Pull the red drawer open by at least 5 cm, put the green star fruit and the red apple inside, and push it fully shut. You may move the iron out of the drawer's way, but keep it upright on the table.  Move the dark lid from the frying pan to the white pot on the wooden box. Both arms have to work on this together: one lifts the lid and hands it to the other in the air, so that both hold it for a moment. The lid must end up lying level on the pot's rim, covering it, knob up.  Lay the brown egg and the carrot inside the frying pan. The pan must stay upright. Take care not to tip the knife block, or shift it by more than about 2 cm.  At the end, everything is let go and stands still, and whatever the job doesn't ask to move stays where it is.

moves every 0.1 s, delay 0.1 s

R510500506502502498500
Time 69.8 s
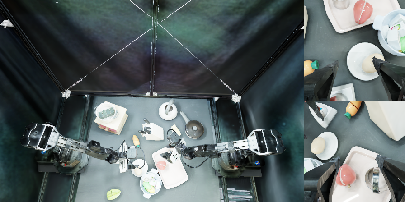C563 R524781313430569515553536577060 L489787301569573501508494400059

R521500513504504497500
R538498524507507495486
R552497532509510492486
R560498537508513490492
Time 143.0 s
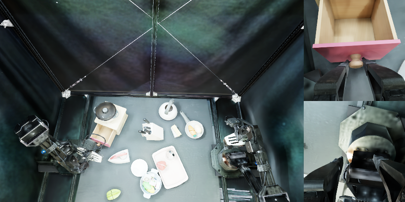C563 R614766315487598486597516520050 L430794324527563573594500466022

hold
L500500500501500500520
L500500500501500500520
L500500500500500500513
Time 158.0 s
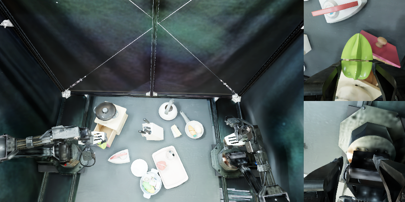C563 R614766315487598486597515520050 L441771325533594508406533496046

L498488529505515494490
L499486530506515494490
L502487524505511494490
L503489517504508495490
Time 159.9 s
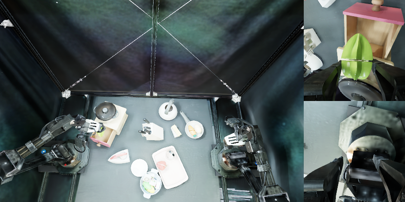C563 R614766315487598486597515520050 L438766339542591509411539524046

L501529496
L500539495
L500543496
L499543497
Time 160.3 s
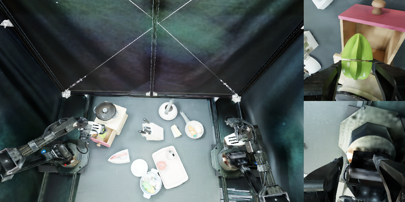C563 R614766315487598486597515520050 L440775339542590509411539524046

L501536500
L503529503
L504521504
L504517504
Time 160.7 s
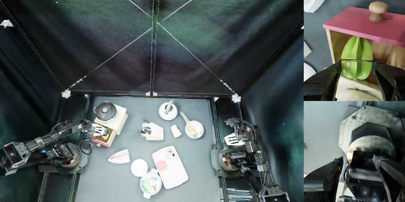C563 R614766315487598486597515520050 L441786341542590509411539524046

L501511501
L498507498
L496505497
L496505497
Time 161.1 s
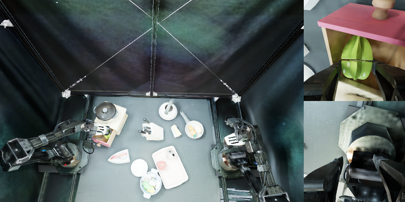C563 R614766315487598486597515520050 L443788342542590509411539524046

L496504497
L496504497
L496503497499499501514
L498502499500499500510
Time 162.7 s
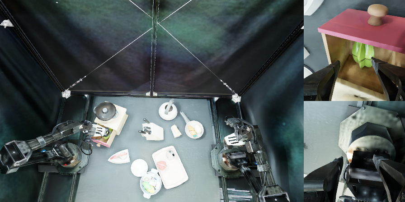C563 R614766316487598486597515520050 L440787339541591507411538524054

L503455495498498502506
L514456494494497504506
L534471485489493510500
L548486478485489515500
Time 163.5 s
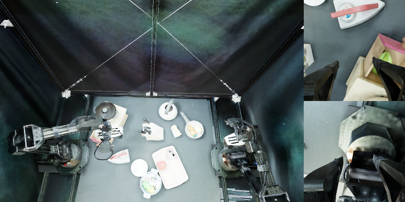C563 R614766316487598486597515520050 L460775327516598490402514488059

L566502470499469513500
L566502470500466511500
L567502470501463509500
L569503470501461507500
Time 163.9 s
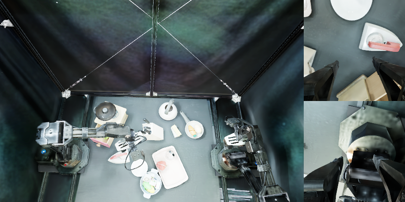C563 R614766316487598486597515520050 L482779316500599490415495447059

L570503471501459505500
L570503471501457503500
L570503472501456501500
L571502472500456500500
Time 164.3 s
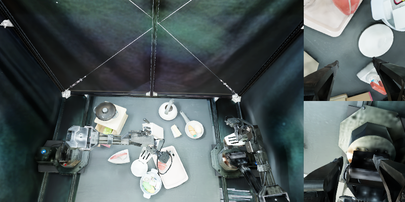C563 R614766316487598486597515520050 L505785307494599489458487410059

L557498478499466497500
L543494484499476496500
L526487491500488495500
L515484496500496495500
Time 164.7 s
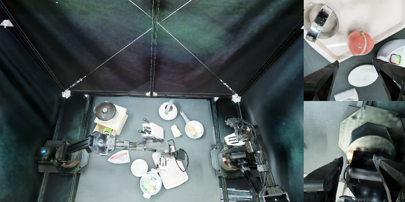C563 R614766316487598486597515520050 L521791300496599487498486401059

L510481498500500494500
L508482498500500495500
L507482498501500495500
L507482499501500495500
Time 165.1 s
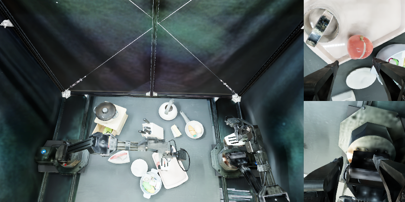C563 R614766316487598486597515520050 L523791300496599486500486401059

L506484499500500495500
L504486499500500496500
L503487500500500497500
L502491500
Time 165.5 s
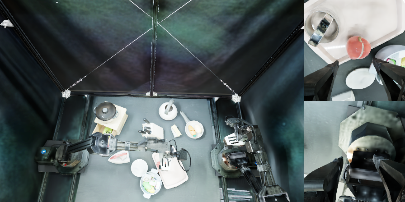C563 R614766316487598486597515520050 L524788299499599487499487401059

L501495500
L499498500
hold
hold
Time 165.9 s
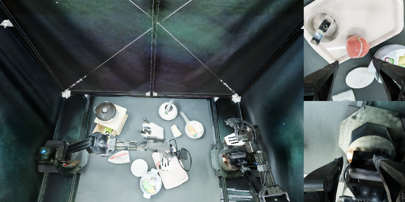C563 R614766316487598486597515520050 L524786299500599487499487401059

hold
hold
L498508497500501500500
L497515493500502500500
L497525491
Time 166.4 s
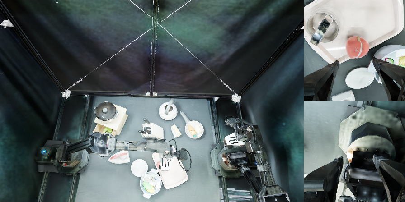C563 R614766316487598486597515520050 L524787299501599487499487401059

L496531490500503501500
L498533493
L498535495
L497532497
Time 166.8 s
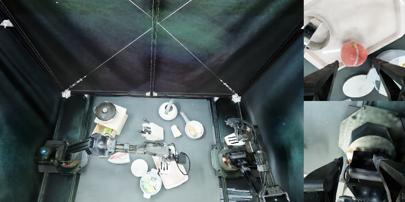C563 R614766316487598486597515520050 L524794296502599487497487401059

L496527499
L496521499500501503500
L496518500500501503500
L495515500500501503500
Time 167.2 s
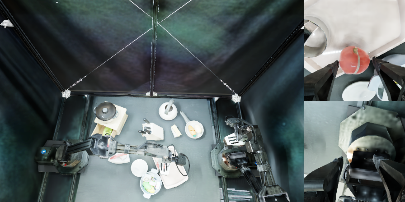C563 R614766316487598486597515520050 L524798295503599487497487401059

L495515500500501503500
L496514500500501503500
L496513500500501503500
L497510500
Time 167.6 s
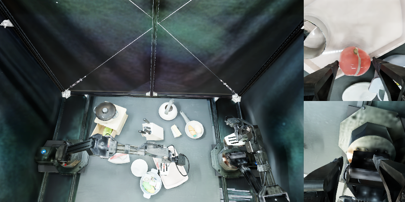C563 R614766316487598486597515520050 L524800295502599487497487401059

L498506500
L499504500
hold
L500500500500500500480
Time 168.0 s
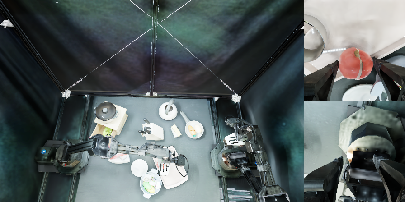C563 R614766316487598486597515520050 L523802295500599487496487401059

L500500500500500500480
L500500500500500500488
L500500500500500500490
L500500500500500500490
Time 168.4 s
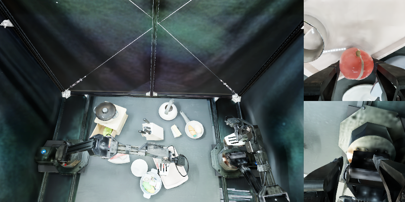C563 R614766316487598486597515520050 L523802295500599487496487401049

L500500500500500500491
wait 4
L501491502
L502482504
L499467511500504499490
L495456518500508498490
L481451527501516497490
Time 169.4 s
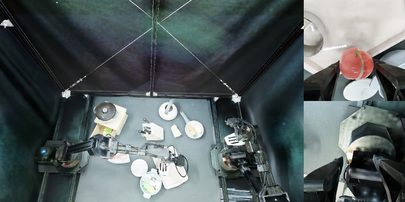C563 R614766316487598486597515520050 L521799296496599487492487401049

L470450535501522497490
L457458537501527498490
L449465536500529498490
L445469534500530498490
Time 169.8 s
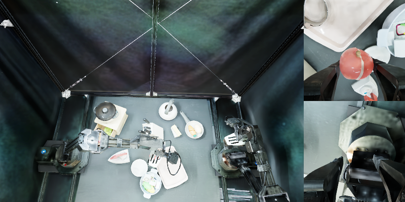C563 R614766316487598486597515520050 L509786305493599489461487409049

L444473532500531499490
L441478529501532500490
L439481528501532500490
L438484526501533500490
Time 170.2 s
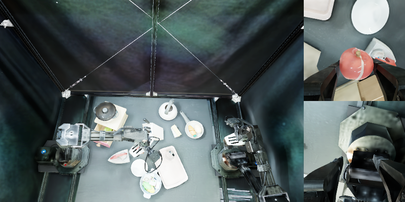C563 R614766316487598486597515520050 L489778315489599493426487434049

L438487526500533501490
L437489525501533502490
L436491526501533502490
L437491526502533502490
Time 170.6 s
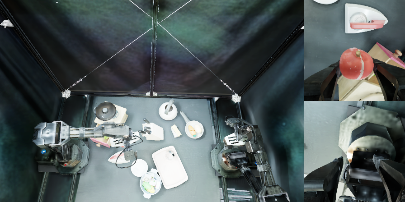C563 R614766316487598486597515520050 L468773322486599499404487474049

L436491527502533502490
L438491528503531502490
L438491529504529502490
L451494523504520502490
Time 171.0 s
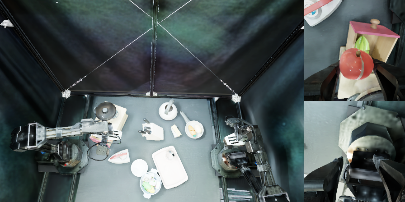C563 R614766316487598486597515520050 L446768331488599509402487517049

L464497517503513502490
L480501509502506502490
L490503505
L496504502
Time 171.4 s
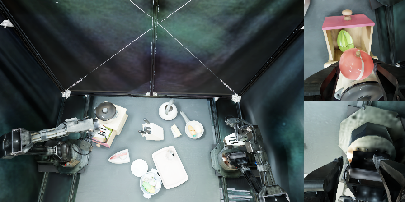C563 R614766316487598486597515520050 L435766335491598515407486533049

L497505502499499503490
L498504502499499503490
L498504502499499503490
L498504501
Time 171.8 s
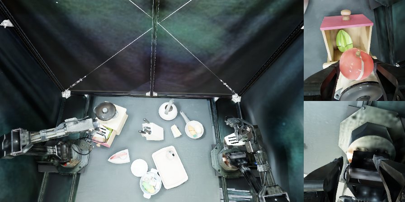C563 R614766316487598486597515520050 L434766336490598515407486533049

L499503501
L499502501
hold
hold
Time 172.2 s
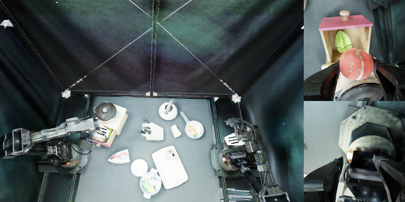C563 R614766316487598486597515520050 L434767336489598515407484533049

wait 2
L499502500501500503490
L498503500502500506490
L497506500503500510490
L497507499504500512490
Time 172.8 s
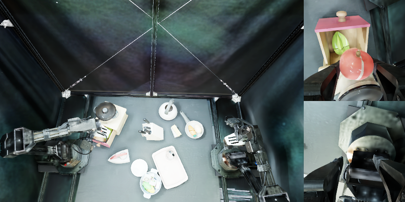C563 R614766316487598486597515520050 L433768336483597515408479532049

L499515499504500509490
L500523499503500506490
L501532500502501503490
L501537500
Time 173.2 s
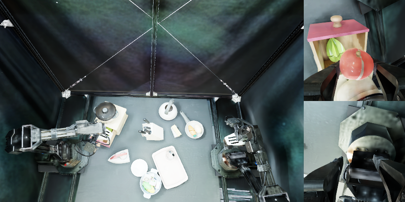C563 R614766316487598486597515520050 L432775336472594518411467531049

L499535499
L498532499
L497523498
L496517498
